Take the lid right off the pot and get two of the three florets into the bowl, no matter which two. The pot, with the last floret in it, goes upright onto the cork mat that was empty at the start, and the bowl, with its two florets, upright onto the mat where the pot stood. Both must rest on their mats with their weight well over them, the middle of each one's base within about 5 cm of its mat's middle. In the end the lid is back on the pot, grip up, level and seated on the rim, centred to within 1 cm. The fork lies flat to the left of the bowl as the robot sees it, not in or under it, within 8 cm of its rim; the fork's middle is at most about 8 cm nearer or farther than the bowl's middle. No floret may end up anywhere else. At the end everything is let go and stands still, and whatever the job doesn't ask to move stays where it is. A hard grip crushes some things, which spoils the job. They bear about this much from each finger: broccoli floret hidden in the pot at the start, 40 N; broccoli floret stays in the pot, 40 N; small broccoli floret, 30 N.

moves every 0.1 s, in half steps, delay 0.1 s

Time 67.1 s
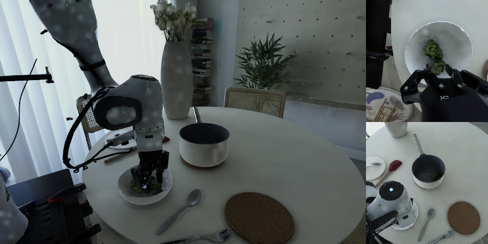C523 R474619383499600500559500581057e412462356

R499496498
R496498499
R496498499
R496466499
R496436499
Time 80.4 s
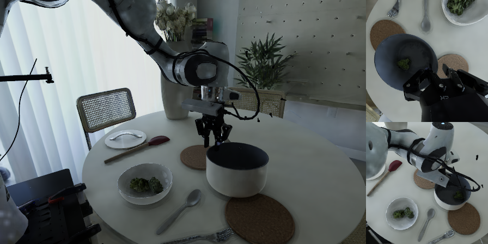C523 R523602412498600492426505567040e433478367

R502556499503494497500
R504546499503494497500
R504540499503494497500
R504528499503496497500
R506520498503496497500
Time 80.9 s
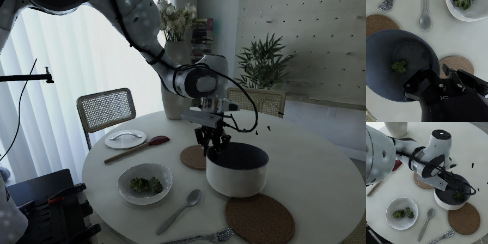C523 R523610412498600492425504566040e436481368

R506512498503496497500
R506508498503496497500
R506508498503496497500
R504508499503496497500
R501508497
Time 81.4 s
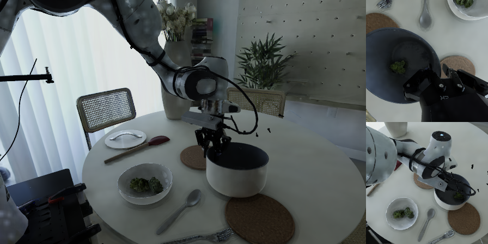C523 R524611412499600492425504566040e436482368

R499508498
R499504498
hold
hold
hold
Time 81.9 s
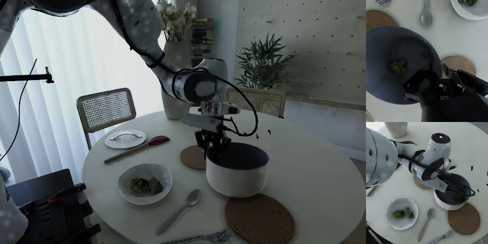C523 R524612412500600493424504565040e436482368

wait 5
R499498503500500500460
R499498503500500500460
R498498501500500500464
R498498501500500500473
R498498501500500500482
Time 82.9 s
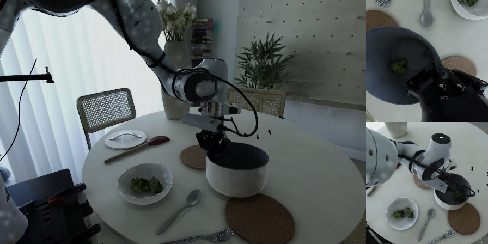C523 R524612412500600493424504565014e436482368

R498498501500500500491
R498498501500500500495
R498498501500500500495
R498498501500500500495
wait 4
R498488501
R498478501
R498468501
R498460501
R496452501
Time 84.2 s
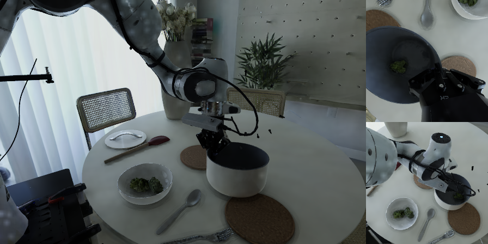C523 R524612412500600493424504565005e436482368

R496444501
R498446501
R502448499
R506450498
R509452497
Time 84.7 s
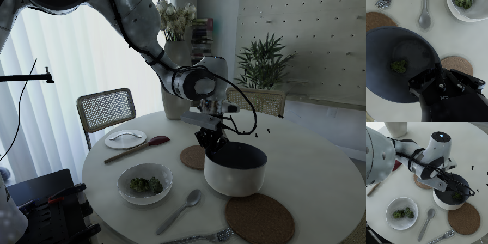C523 R522611412498600494424503565005e435481368

R511452496
R512454498
R509464497
R508480497
R505498496
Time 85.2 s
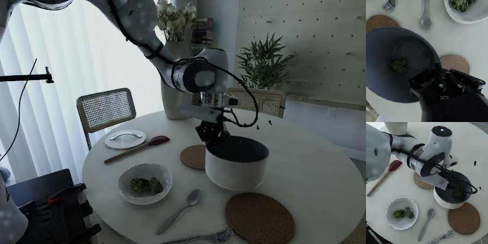C523 R523604413499600494424503565006e433478367

R502510495
R502514495
R504512499
R507508502
R510506505
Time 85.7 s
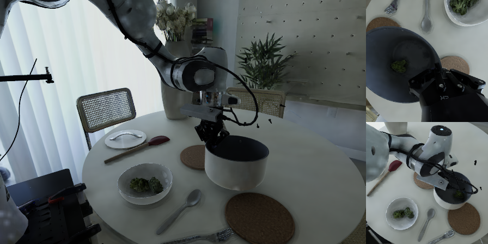C523 R522604411499600493424504565006e433478367

R509504507
R509504507
R509504507
R509502507
R508500505
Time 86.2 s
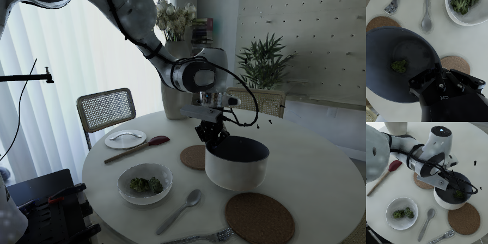C523 R523605412499600493424504565006e433478367

R506500504
hold
hold
hold
hold
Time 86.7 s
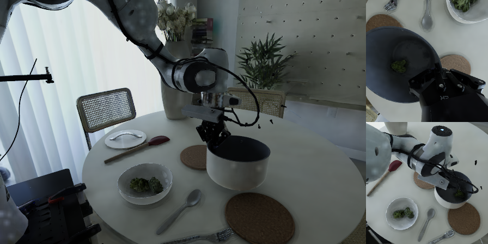C523 R524605412500600493424504565006e434479367

hold
R509498478500506500495
R518496457502510499495
R528496437503514497495
R534494424503518497495
R535494421505520496495
R530496423506520498495
R527498427506520498495
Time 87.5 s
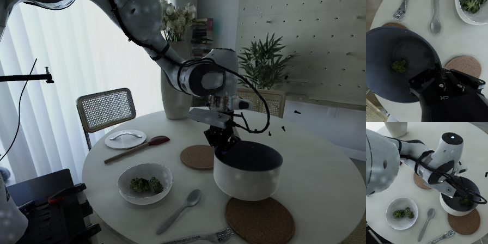C523 R531604401501600494430505571006e435479363

R523500430506518498495
R524504432506518498495
R524506432508518497495
R524514438508516497495
R522518443506516498495
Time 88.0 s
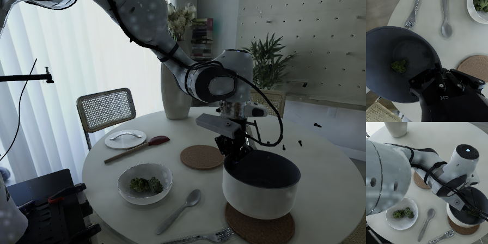C523 R537604387502600496439505579006e437479359

R512524464506510498495
R505526483504504499495
R502528499
R498528505
R498526507
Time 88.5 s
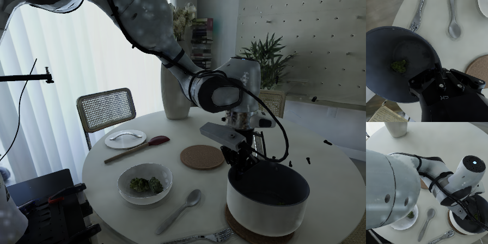C523 R539609380502600496444504582006e440481357

R498526507
R498520507
R498520507
R498520507
R498520507
R498520505
R498520505
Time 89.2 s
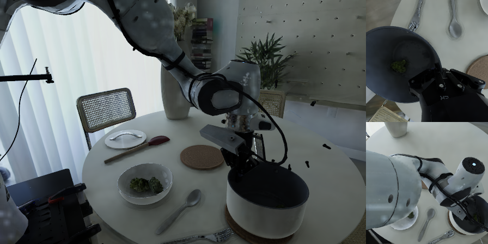C523 R539610380502600497444504583006e440481357

R498520505
R498520505
R498520505502498499537
R498520505502498499537
R493522505503498501534
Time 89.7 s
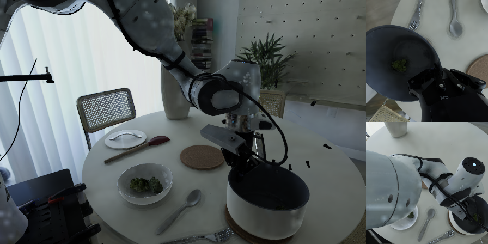C523 R541609380504600498444504583012e440481357

R481528501500498506525
R479528495500500506517
R483524494500500506509
R487514494
R490504495
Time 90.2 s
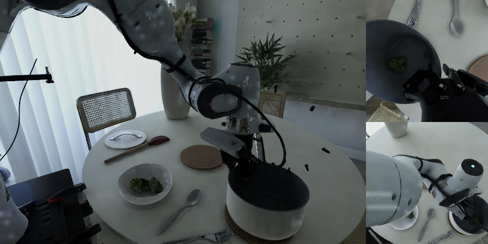C523 R540612381503600498444503582042e441483358

R493496498
R496494499
R496494499
R496494499
R496494499
R496466499
R496436499
R494388500
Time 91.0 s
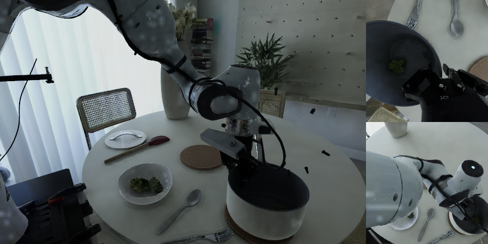C523 R540612381503600498444503582042e440482357

R493352498
R483346487503508501500
R474356475503514501500
R451404448505522502500
R428450424506526504500
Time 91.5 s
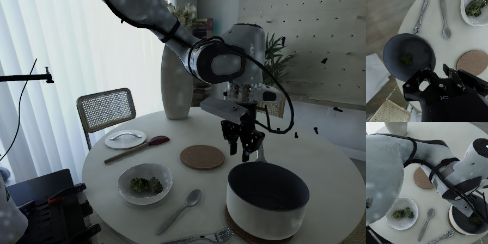C523 R539587380503600500446501584042e431472354

R404506399508532505500
R387542383508534505500
R385568382510536503500
R386584384509536501500
R391594393509534501500
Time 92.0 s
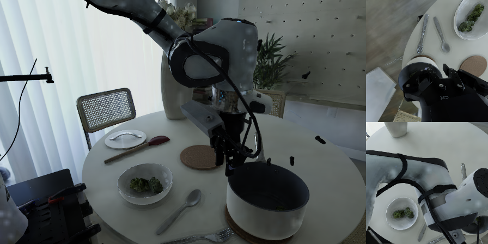C523 R523590361498600505463495593042e422465348

R399598398509534501500
R417594413507530502500
R433590427506526500500
R461584452504518499500
R486584473501512497500
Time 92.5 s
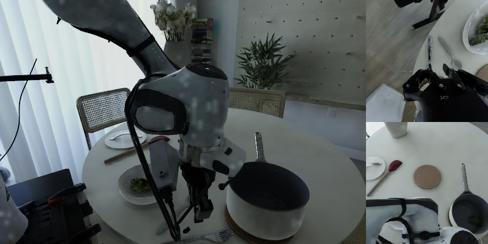C523 R504608344497599512482488598042e420464343

R502580489499506498500
R514576497
R517566500
R521558499
R523540500
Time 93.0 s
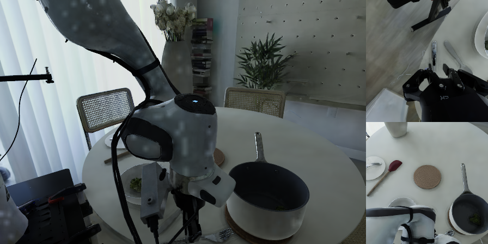C523 R500620342496599512486488598042e426467343

R527526499
R527514499
R528508501
R525508499
R523508500
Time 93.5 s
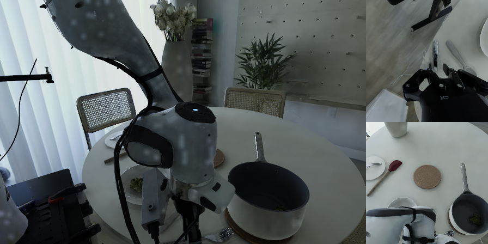C523 R501623341497599512486488598042e429469343

R519510499
R513510500
R506508500
R503504501
hold
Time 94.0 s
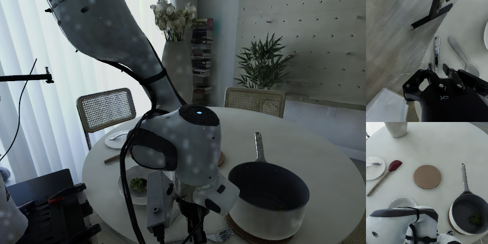C523 R504624341498599512486488598042e431471343

R500496500
R498496501
R498496501
R497496499
R497496499
R497496499
R498496501
R497496499
R497496499
R498496501
R498496501
R497496499
R496496499
R496498499
R496498499
R494500500
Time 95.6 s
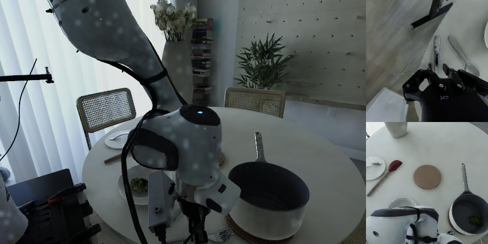C523 R504624341498599512486488598042e431471343

R494500500
R496500499500500500460
R497500499500500500460
R500500500500500500461
R500500500500500500470
R500500500500500500480
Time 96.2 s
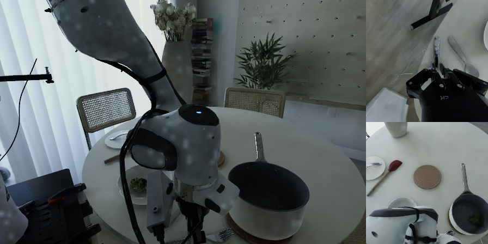C523 R503624341498599512486488598017e431471343

R500500500500500500488
R500500500500500500492
R500500500500500500492
R500500500500500500492
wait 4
R500472500
R500446500
R500398500
R496360501
